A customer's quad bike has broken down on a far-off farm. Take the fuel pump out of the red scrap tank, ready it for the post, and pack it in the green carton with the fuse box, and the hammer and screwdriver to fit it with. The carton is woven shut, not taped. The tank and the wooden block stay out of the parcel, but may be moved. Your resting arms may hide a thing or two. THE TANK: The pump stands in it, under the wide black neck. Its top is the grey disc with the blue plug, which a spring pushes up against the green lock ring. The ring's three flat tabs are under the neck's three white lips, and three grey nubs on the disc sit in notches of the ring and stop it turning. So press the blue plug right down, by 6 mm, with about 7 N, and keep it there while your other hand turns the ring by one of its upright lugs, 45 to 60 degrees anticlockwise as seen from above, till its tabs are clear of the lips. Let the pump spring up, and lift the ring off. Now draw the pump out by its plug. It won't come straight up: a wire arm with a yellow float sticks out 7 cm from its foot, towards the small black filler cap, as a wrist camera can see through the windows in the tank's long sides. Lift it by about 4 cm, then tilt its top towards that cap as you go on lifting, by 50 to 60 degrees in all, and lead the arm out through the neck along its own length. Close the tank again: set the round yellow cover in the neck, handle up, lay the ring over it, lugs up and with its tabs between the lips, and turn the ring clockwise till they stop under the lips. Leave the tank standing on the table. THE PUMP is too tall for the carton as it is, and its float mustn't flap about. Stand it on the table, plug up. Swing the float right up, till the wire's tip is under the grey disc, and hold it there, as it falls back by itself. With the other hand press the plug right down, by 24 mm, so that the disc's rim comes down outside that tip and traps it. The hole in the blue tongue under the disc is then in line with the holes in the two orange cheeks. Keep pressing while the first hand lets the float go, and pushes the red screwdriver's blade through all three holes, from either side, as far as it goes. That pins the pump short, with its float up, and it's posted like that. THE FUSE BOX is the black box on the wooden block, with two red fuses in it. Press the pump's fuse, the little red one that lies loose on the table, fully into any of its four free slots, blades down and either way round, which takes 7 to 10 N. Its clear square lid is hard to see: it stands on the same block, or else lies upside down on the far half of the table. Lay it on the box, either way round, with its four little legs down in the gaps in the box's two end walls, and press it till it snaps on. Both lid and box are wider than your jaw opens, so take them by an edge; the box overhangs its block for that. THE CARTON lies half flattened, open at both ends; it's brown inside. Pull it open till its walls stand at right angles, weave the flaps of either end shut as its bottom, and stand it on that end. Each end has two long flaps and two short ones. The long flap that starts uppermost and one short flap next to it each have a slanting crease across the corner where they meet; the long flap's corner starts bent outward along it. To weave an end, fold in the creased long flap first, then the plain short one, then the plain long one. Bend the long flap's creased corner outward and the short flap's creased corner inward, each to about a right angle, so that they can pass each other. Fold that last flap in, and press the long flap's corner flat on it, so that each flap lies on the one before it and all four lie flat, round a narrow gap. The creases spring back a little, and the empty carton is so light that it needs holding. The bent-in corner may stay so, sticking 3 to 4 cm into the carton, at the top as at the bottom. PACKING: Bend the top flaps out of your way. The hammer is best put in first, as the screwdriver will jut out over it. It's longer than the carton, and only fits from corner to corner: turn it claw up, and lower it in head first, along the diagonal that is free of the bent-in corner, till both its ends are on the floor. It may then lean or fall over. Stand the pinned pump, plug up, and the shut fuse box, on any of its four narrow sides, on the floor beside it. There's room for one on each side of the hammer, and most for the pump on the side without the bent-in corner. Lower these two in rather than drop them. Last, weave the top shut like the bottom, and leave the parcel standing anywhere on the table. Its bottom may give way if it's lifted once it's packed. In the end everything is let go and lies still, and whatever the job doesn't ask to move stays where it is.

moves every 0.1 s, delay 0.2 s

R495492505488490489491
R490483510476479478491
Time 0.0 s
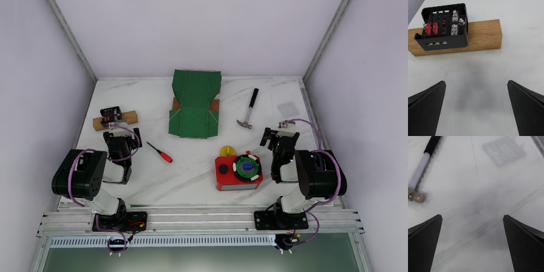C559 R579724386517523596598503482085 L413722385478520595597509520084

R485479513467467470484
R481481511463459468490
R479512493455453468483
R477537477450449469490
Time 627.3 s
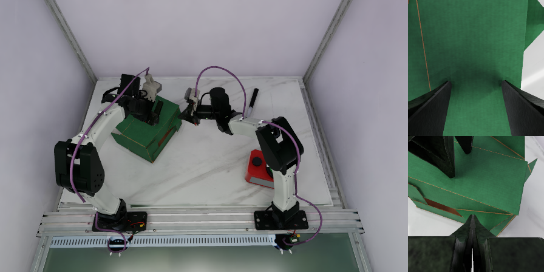C559 R473700392403516517517498598000 L445702394533578552585499447068

R499517503493502495500 L492545463477501507500
R498518502493502495500 L492545463477501507500
R497517502493502495500 L492545463477501507500
R500516502494502496500 L492545463477501507500
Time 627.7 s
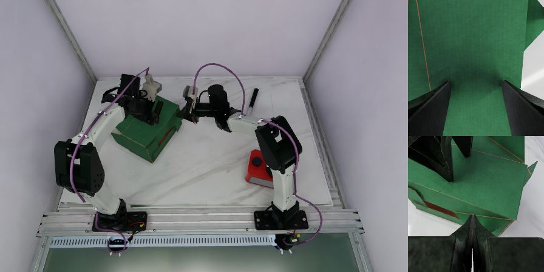C559 R471699393403517516516499599000 L445702394533578552585499447068

R503516502494503496500 L492545463477501507500
R505516501494503496500 L492545463477501507500
R505516501494503496500 L492545463477501507500
R505515501494503496500 L492545463477501507500
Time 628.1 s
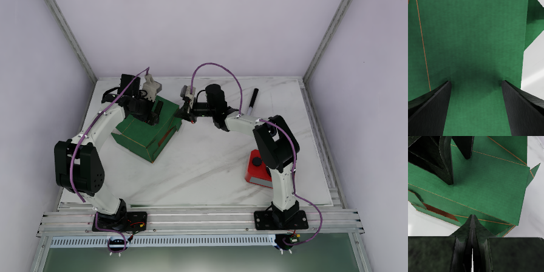C559 R469699393403517515515499599000 L445702394533578552585499447068

R505515501494503496500 L492545463477501507500
R506515501494503496500 L492545463477501507500
R506515501494503496500 L492545463477501507500
R505515501494503496500 L492545463477501507500
R505515501494503496500 L492545463477501507500
R506515501494503496500 L492544463477501507500
R506515501494503496500 L492545463477501507500
R506515501494503496500 L492545463477501507500
R506515501494503496500 L492545463477501507500
R506515501494503496500 L492545463477501507500
R505514501495503496500 L492545463477501507500
R505512502496503497500 L492545463477501507500
R504508502497503497500 L492545463477501507500
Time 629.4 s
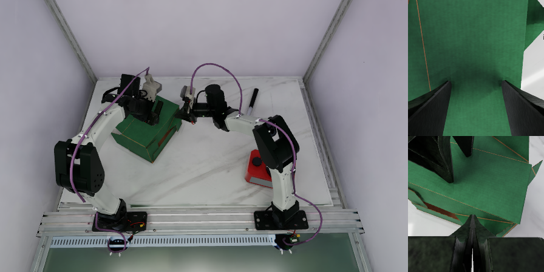C559 R469701393403519515515501599000 L445702394533578552585499447068

R504506503498503498500 L492545463477501507500
R503505503498503498500 L492545463477501507500
R503503503 L492545463477501507500
R503503503 L492545463477501507500
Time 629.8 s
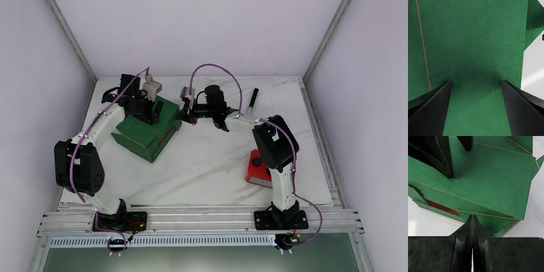C559 R470703393403521515516503599000 L445702394533578552585499447068

R503502503 L492545463477501507500
R502502503 L492544463477501507500
R502502503 L492545463477501507500
R502502503 L492545463477501507500
R502502503 L491545462477501507500
R502502503 L491545461477501507500
R502501503 L490545460477501507500
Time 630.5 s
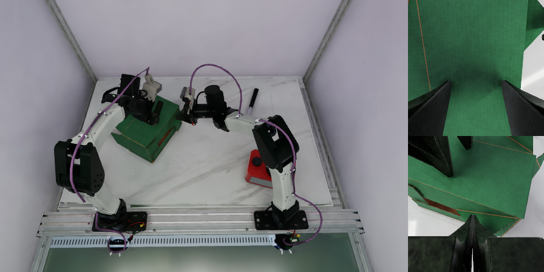C559 R470703393404521515516503599000 L445702394533578552585499447068

R502501502 L490545459477502507500
R503509503 L490545458477502507500
R504517504 L490545458477502507500
R506524506 L491545459477502507500
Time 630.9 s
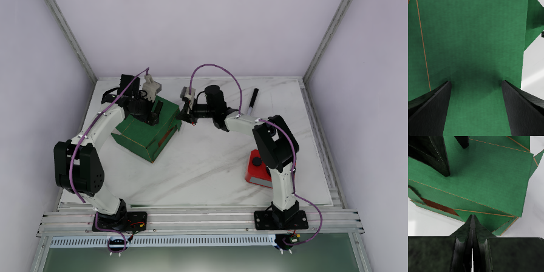C559 R470703393404522516517503598000 L445702393533578553585499447068

R507529507 L491545460477502507500
R506529511 L492545461477502507500
R504528513 L492545461477502507500
R497523513 L492545461477502507500
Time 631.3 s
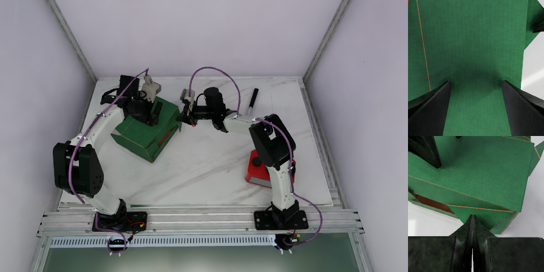C559 R470709395404523517518504598000 L445702393533578553585499447068

R490516513502498502500 L492545461476502507500
R486505515503499502500 L492545461476502507500
R485500514504499502500 L492545461477502507500
R490495510504500502500 L492545461476502507500
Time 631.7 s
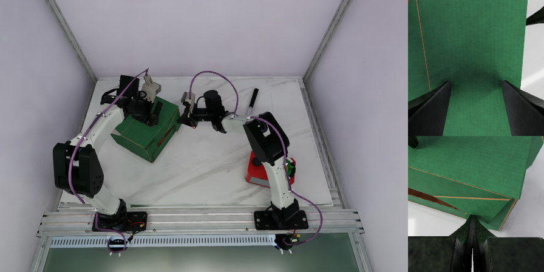C559 R470717399404524516518506598000 L445702393533578553585499447068

R494492507503500502500 L492545461476502507500
R496492504503500502500 L492545462477502507500
R496491504503500502500 L492544462477502507500
R506492498504500502500 L492545461477502507500
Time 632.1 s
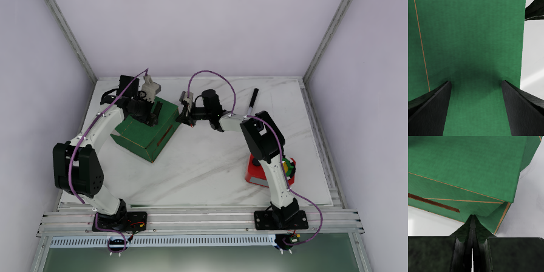C559 R468719401404524516518506598000 L445702393533578553585499447068

R515492493504500502500 L492545462477501507500
R521492490504500502500 L492544462477502507500
R518490488503500502500 L492545462476502507500
R517478492506499503500 L492544462477501507500
R515470494508499505500 L492545462477502507500
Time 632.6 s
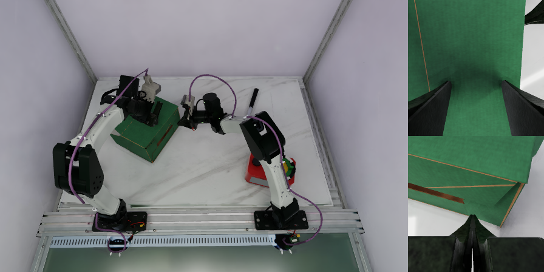C559 R471724398405526516519509598000 L445702393533578553585499447068

R515471492508498505500 L492544462477502507500
R514475491507498504500 L492545462477501507500
R512478491506497504500 L492545462477502507500
R511480490506497504500 L492545462477501507500
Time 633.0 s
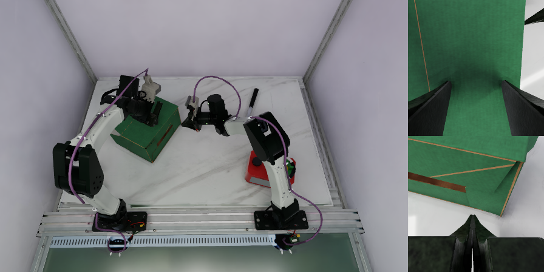C559 R475722397405526518521508598000 L445702393533578553585499447068

R511480490506496504500 L491545462477501507500
R511479490506496504500 L492545462477501507500
R509477491506496504500 L492545462477501507500
R506477492506497504500 L492545462476501507500
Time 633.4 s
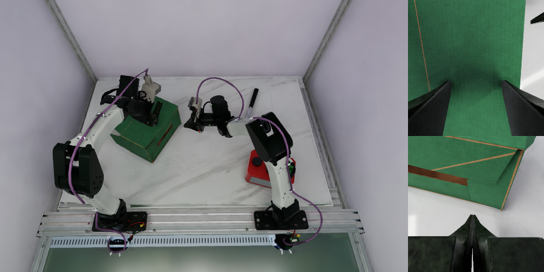C559 R477723396405526518521508597000 L445702393533578553585499447068

R504478493506497504500 L492545462477501507500
R503480493505497503500 L491545462477501507500
R503481493505496503500 L491544462477501507500
R503481493505496503500 L492545462477501507500
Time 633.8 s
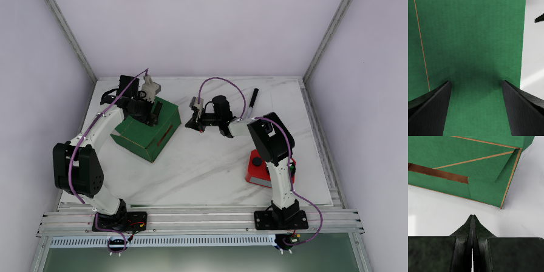C559 R479722396405525518521507598000 L445702393533578553585499447068

R503481493505497503500 L492544462477501507500
R503481493505497503500 L492545462477501507500
R503482493504497503500 L492545462477501507500
R503481494505497503500 L492545462477501507500
R503481494505497503500 L492545462477501507500
R503481494504497503500 L492545462477501507500
R503481494505497503500 L491545462477501507500
R503481494504497503500 L492545462477501507500
R503481494505497503500 L492545462477501507500
R503481493504497503500 L492545462477501507500
R503481493504497503500 L491545462477501507500
R503481494504497503500 L492545462477501507500
R503481493505497503500 L492545462477501507500
R503481494504497503500 L492545462477501507500
R503481494505497503500 L491545462477501507500
R503481494504497503500 L491545462477501507500
R503481494504497503500 L492545462477501507500
R503481494504497503500 L492545462477501507500
R503481493504497503500 L492544462477501507500
R503481494505497503500 L492545462477501507500
R503483494504497503500 L492545462477501507500
R503487495504497502500 L492545462477501507500
R503491495503498502500 L491545462477501507500
